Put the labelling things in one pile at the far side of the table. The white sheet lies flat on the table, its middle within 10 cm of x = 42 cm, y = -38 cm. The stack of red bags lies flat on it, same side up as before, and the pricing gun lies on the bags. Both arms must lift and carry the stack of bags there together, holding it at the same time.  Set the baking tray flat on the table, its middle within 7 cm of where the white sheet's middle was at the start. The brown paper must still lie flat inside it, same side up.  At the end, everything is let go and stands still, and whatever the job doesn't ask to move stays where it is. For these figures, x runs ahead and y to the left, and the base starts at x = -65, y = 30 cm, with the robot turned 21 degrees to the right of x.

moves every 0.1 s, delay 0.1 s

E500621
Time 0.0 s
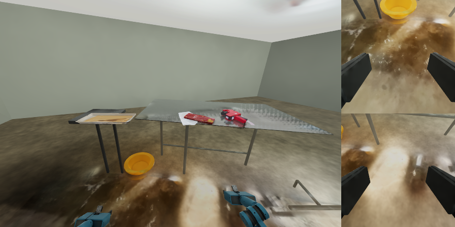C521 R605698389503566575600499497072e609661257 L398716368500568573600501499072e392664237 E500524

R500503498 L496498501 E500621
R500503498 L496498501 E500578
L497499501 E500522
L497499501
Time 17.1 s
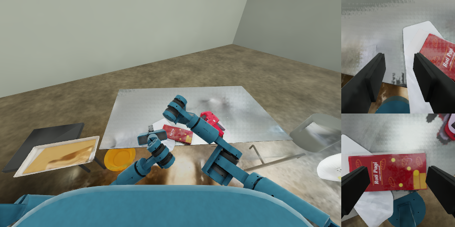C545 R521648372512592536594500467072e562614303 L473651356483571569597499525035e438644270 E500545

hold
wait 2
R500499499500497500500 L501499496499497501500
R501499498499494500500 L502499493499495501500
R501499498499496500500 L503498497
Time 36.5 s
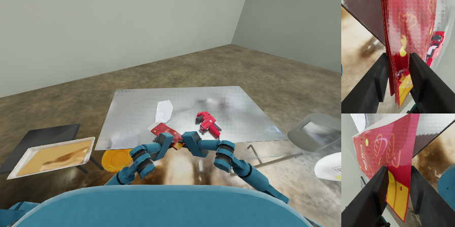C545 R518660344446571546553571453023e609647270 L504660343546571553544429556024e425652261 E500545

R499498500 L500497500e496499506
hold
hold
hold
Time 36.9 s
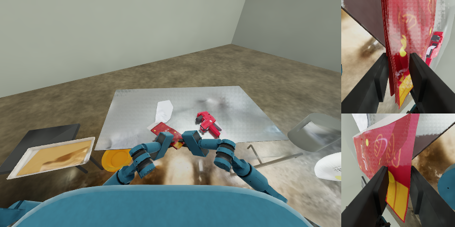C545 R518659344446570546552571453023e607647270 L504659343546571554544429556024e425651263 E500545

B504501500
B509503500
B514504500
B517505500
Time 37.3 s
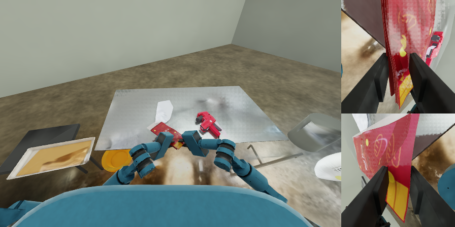C545 R518659344446570546552571453023e607647270 L504659343546571554545429555024e425651263 E500545

B518506500
B518506500
B518506500
B518506500
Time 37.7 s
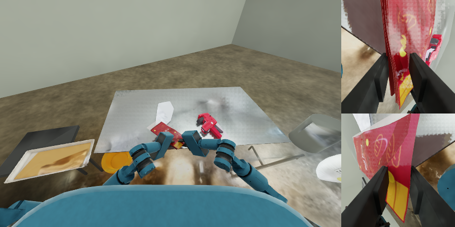C545 R518659344446570546553571453023e607647270 L504659343546571554545429555024e425651263 E500545

B519506500
B519506500
B519506500
B518507500
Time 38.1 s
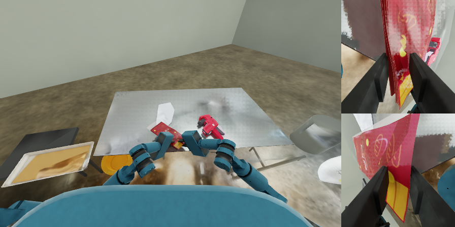C545 R518659344446570546553571453023e607647270 L504659343546571554545429555024e425651263 E500545

B518507500
B518507500
B518506500
B518506500
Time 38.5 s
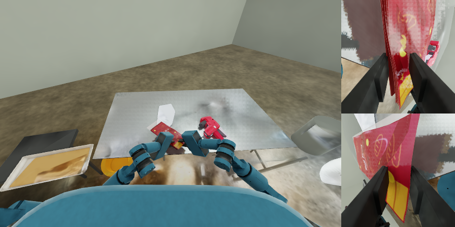C545 R518659344446570546553571453023e607647270 L504659343546571554545429555024e425651263 E500545

B518506500
B518507500
B519507500
B519507500
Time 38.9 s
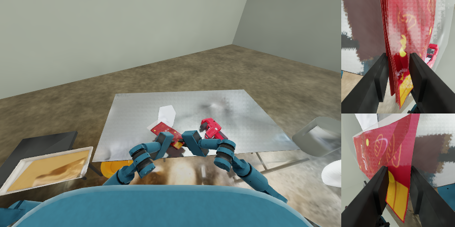C545 R518659344446570546553571453023e607647270 L504659343546571554545429555024e425651263 E500545

B519506500
B518506500
B518506500
B518507500
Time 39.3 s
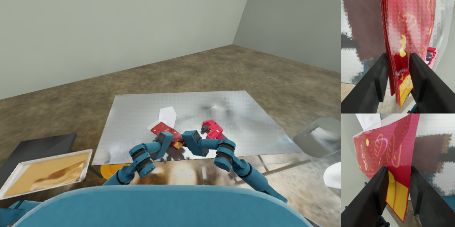C545 R518659344446570546553571453023e607647270 L504659343546571554545429555024e425651263 E500545

B518507500
B518507500
B518506500
B518506500
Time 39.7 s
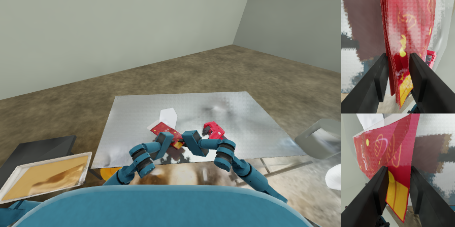C545 R518659344446570546553571453023e607647270 L504659343546571554545429555024e425651263 E500545

B518506500
B519507500
B519507500
B519507500
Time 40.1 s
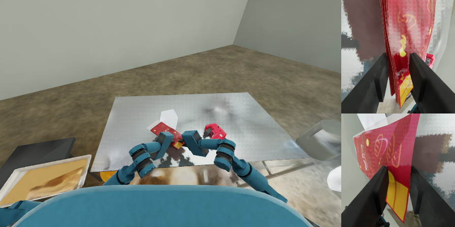C545 R518659344446570546553571453023e607647270 L504659343546571554545429555024e425651263 E500545

B518506500
B518506500
B518506500
B518507500
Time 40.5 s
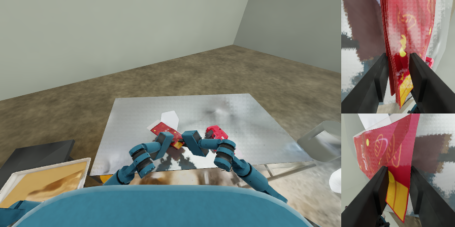C545 R518659344446570546553571453023e607647270 L504659343546571554545429555024e425651263 E500545

B514505500
B509504500
hold
hold
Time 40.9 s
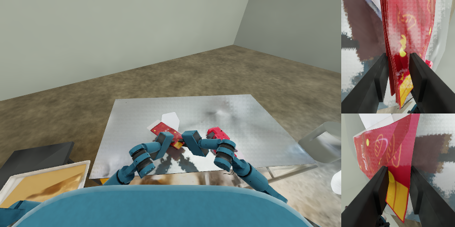C545 R518659344446570546553571453023e607648269 L504659343546571554545429555024e425651263 E500545

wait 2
R498499504500504500490 L498500505500504500490
R495499507500508500490 L496500510500508500490
R488499514500515500490 L490499523500515500490
R484498521499522500490 L485498533500522500490
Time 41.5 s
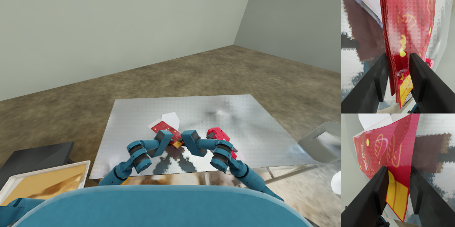C545 R516659346451571551549571448023e601648269 L503660347551571549550430550024e419650269 E500545

R479497526499525500490 L481498541500524501490
R476497528500526500490 L480498545500525501490
R474497531500526501490 L479498548499525500490e458451563
R473496532500525501490e450475524 L479497549499525500490
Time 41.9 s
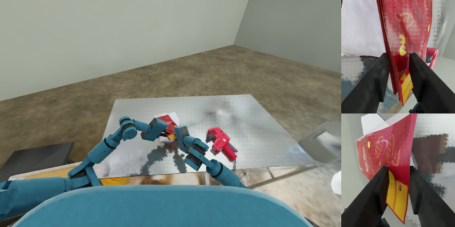C545 R509660358475572565526570433022e579645271 L497660363565571525566430528024e402637293 E500545

R474497532500524501490e457469530 L481499547499523500490
R477498533501522499490 L485500544499521500490
R484508522500514500490 L492507529499513500490
R491515512501506500490e495486515 L498514516499505499490
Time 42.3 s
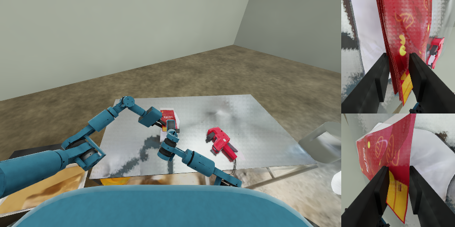C545 R501661372498572569501570428022e562635281 L490661380570571501571430504023e399615314 E500545

R497520505e505495510 L500520506
R499519502 L501520501
R500517500 L501517499
R500515500e508498507 L500514499
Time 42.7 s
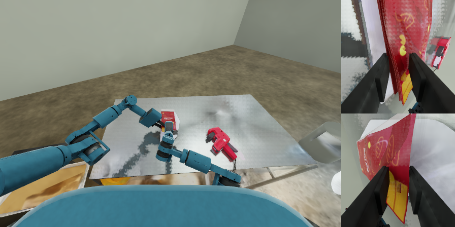C545 R500669374501571570499570429021e562632284 L489669383570571499571430502023e403611317 E500545

R500508500e507496509 L501506500
hold
hold
hold
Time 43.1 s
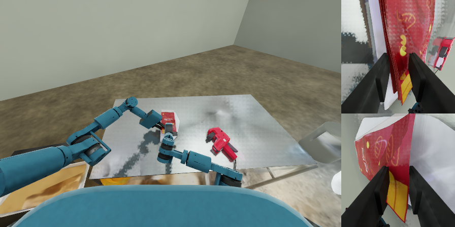C545 R500672374501571570499570429021e564632286 L489672383570571499571430503023e404612316 E500545

hold
R499499500500500500506 L500500499500500500514
hold
R499499498500500501514 L495499500
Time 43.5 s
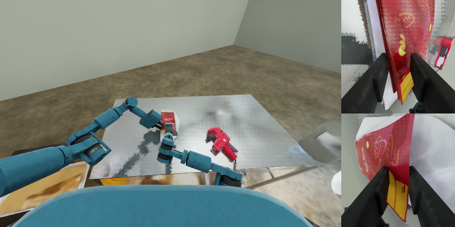C545 R499672374501571570500570429022e564632286 L490672383570571499571430501031e404612316 E500545

R500499496e508494511 L489498501499499500491
R500499494500501501496e509493513 L487495500499499500491
R502497495500501500491 L487493500
R500498492 L486481500
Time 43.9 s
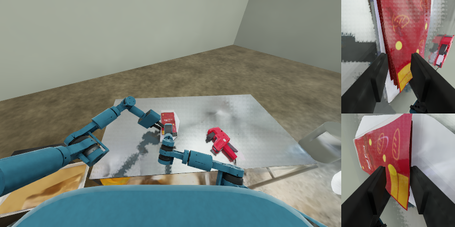C545 R499671372500571570500570429028e567631289 L486670382570571498571430500028e401612316 E500545

R500498492 L486469500
R500492490e506496508 L465478493506507503500
R500486490e506493511 L444490486511514506500
R502478494 L433497483512516507500
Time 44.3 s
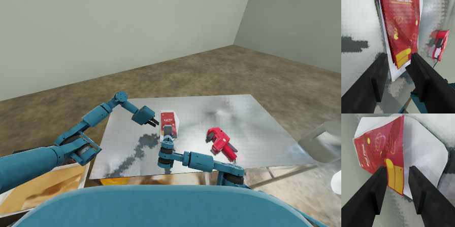C545 R498669367500572569500569428027e568630290 L475661380568573497572432490028e390612315 E500545

R502474494 L432498482512517507500
R516481491497498495504 L431499482512517508500
R531490487494495490500e520494515 L431499482513516508500
R540495485493494488508e527495516 L430499481513516507500
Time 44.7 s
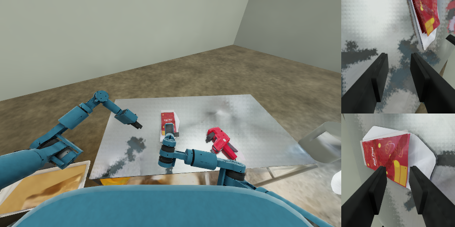C545 R503661363502574567507567426029e570628293 L446660373559581495572445458028e370611310 E500545

R544497485493493487507 L430499480512517507500
R545498484493494487509 L431498481512516508500e459496475
R544498484492494486506 L431498482512516508500e460496472
R544498483492493486508 L431499481512516507500
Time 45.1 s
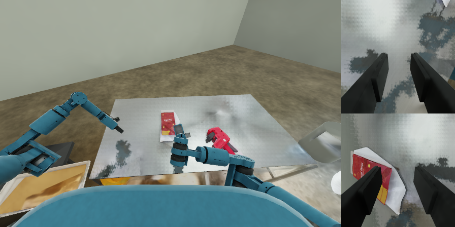C545 R521660355511580559528554421041e581627298 L417659365549587496561463430028e350609300 E500545

R544497483493494487506 L430499481513516507500
R544498483493494487509 L431499481513516507500
R544498484492494487507 L431498480512516508500
R545498484492494487508 L430498480512516508500
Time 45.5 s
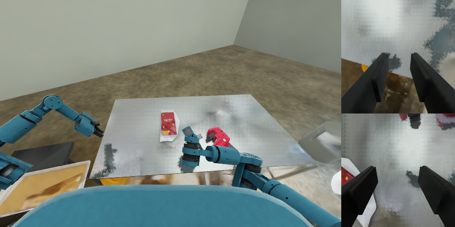C545 R540660347523583551547536419053e590627299 L388659357540592503541485410028e333604286 E500545

R544497483493493487506 L430498480512516507500
R544497483493494486508 L430499480512516507500e470484455
R544498483492494486506 L431498480512516508500e474484454
R537498486493495489507e517504495 L434498480512515507500
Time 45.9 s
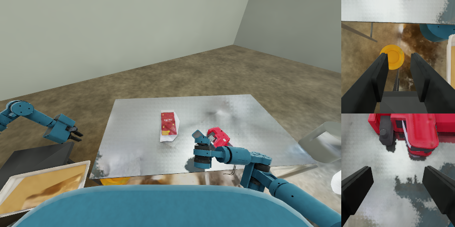C545 R559659340535583544561515422064e599626300 L358658349532594512515507401028e319597268 E500545

R532498489495496491505e515505493 L436499480511515507500
R521500491497497494500 L453500485507510505500
R513500495498499496500 L471500490504505503500
R506499498 L487500495502502502500
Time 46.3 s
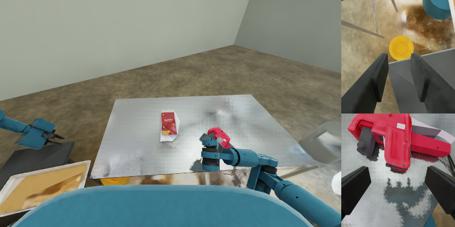C545 R571658336543581540567501426070e605627299 L336657343528594520494523403028e312591254 E500545

R502499500 L496500498
hold
hold
R502504504
R505509508501502500500
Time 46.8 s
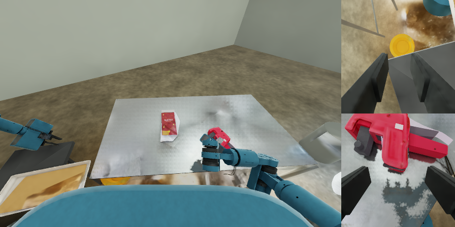C545 R571658335543581540568500426070e606627298 L334656343527594521492524403028e311591252 E500545

R510517513501504500500
R512523518500504500500
R515524516
R515524513
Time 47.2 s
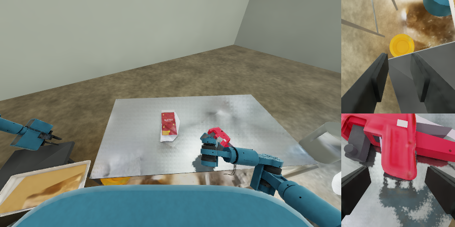C545 R575666341545581538565501424070e610627298 L333657343527594521493524403028e311591252 E500545

R513520509e511506491
R511515507e508506492
R505508503500501500469
R502502500500501500469
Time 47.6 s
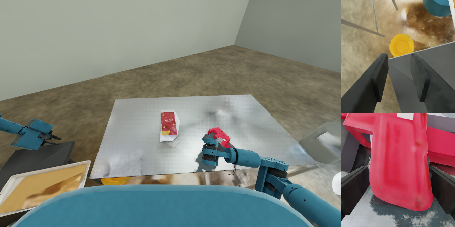C545 R580674345545581538564500424064e615629295 L333657343527594521493524403028e311591252 E500545

R500500500500501500481
R500500500500500500486
R500500500500500500486
R500500500500501500486
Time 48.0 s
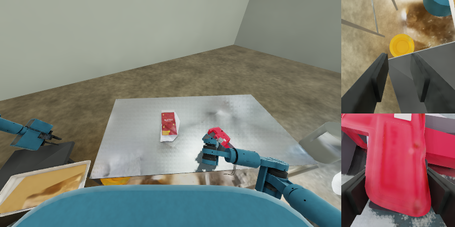C545 R580674345546580538564500423054e615629295 L333657343527594521493524403028e311591252 E500545

R500493500
R500487500
R500476501
R500467501
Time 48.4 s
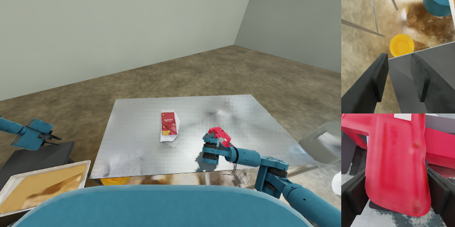C545 R581671345546581537563499423054e614628296 L333657343527594521493524403028e311591252 E500545

R499473501
R499482501
R499491500
R499497500e499503497
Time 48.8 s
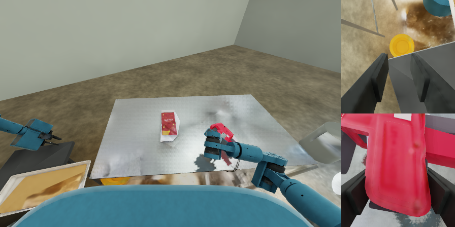C545 R580661345546581537563499423054e613625299 L333657343527594521493524403028e311591252 E500545

R500500500e499504497
hold
hold
hold
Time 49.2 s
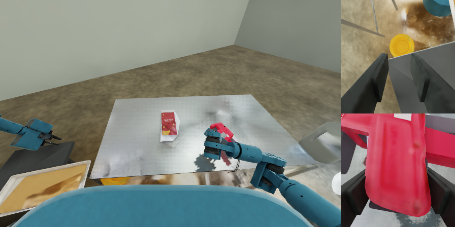C545 R580661345546581537564499423054e612626299 L333657343527594521493524403028e311591252 E500545

hold
R493500504500497500490
R485500508500493500490
R469499517501487500490
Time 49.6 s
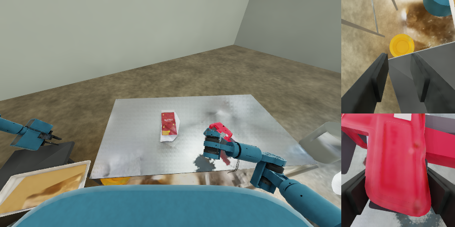C545 R578661346545581539566500425054e611625300 L333657343527594521493524403028e311591252 E500545

R456500524501482500490
R449499527500479500490
R447499528500478500490
R446499529500478500490e478492508
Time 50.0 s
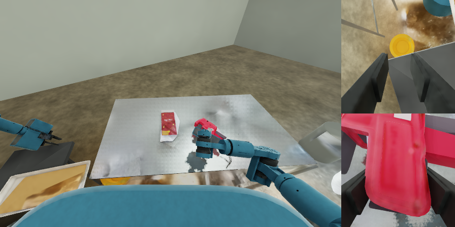C545 R559661356532581550585500447054e605621305 L333657343527594521493524403028e311591252 E500545

R446499529500479500490e477494506
R445499528500479501490
R446499529500478500490
R447499529501478500490
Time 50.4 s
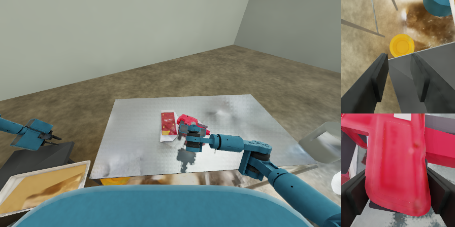C545 R536662369513581557597500478054e596616309 L333657343527594521493524403028e311591252 E500545

R447499528501479500490e476495502
R454501524500482500490e474499498
R458504519499485501490
R469506515500490500490
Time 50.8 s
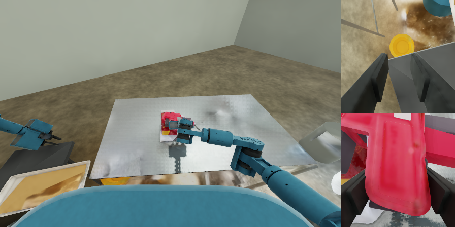C545 R514663380496581558600500508054e588613310 L333657343527594521493524403028e311591252 E500545

R477507512501493500490
R485510507500496500490e486505494
R491512504e487508492
R491513502
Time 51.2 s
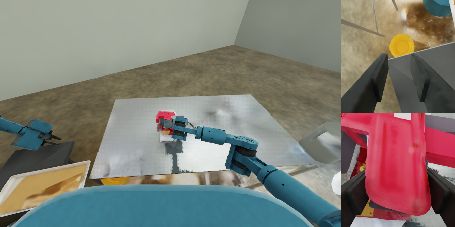C545 R506666385491581558599499516054e582612310 L333657343527594521493524403028e311591252 E500545

R492513503
R496508502
R499502500
hold
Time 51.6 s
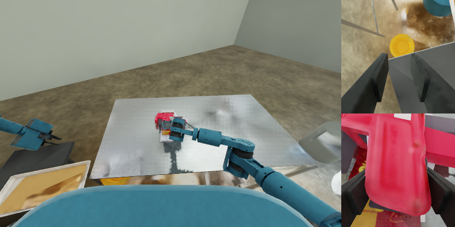C545 R504670387491581558599500516054e578613309 L333657343527594521493524403028e311591252 E500545

hold
R500500500500500500518
R500500500500500500518
R500500500500500500511
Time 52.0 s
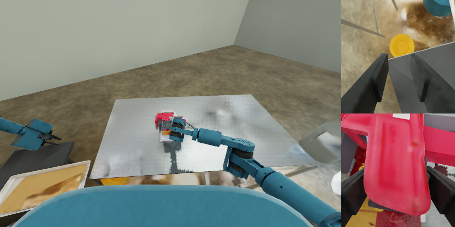C545 R504670387491581558599500516066e578613309 L333657343527594521493524403028e311591252 E500545

hold
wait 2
R500496497
R501493495
R502485490
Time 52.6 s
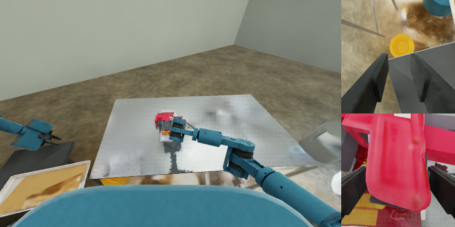C545 R504669385490581558599500517071e579613309 L333657343527594521493524403028e311591252 E500545

R504478485
R514477484
R524478484e523510497
R539482485e533515493
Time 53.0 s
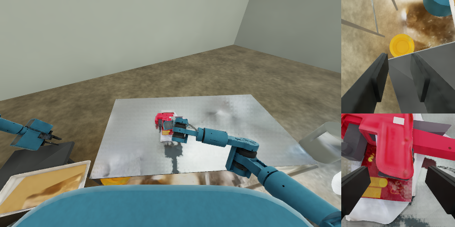C545 R508660379490581558599499517071e585614309 L333657343527594521493524403028e311591252 E500545

R548486484
R555486485
R556486486
R556486486e544512485
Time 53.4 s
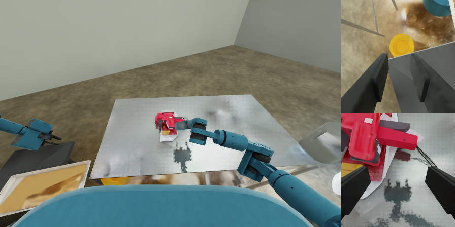C545 R528653372490581558599500517071e602619306 L333657343527594521493524403028e311591252 E500545

R556486485e542512482
R553488485
R550488487
R536492492
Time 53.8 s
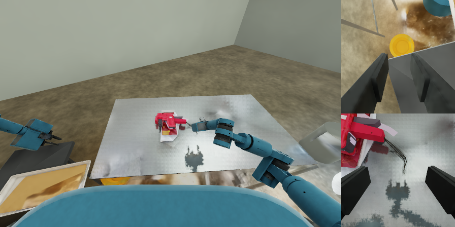C545 R550647366490581558599500517071e619622300 L333657343527594521493524403028e311591252 E500545

R523495495
R510498497e503506493
R503499500e497506496
hold
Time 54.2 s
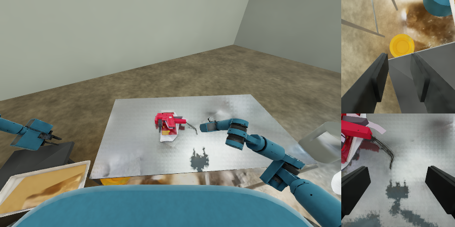C545 R559646364490581558599500517071e626623297 L333657343527594521493524403028e311591252 E500545

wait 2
B496498505
B491496510
B487494513
B484492516
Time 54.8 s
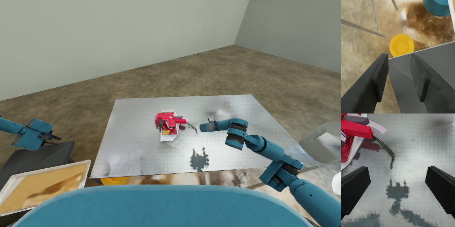C545 R559646364490581558599500517071e626624297 L333657343527594521493524403028e311591252 E500545

B483491517
B483491517
B483491518
B483491518
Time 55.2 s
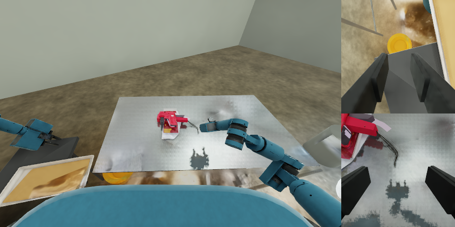C545 R559646364490581558599500517071e626624297 L333657343527594521493524403028e311591252 E500545

B483491518
B484491518
B484491517
B484491517
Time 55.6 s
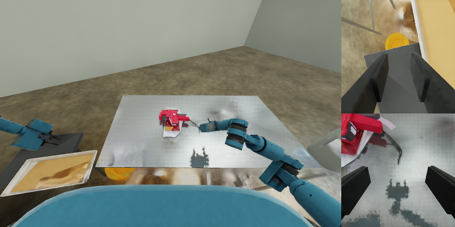C545 R559646364490581558599500517071e626624297 L333657343527594521493524403028e311591252 E500545

B483491517
B483491518
B483491518
B483491518
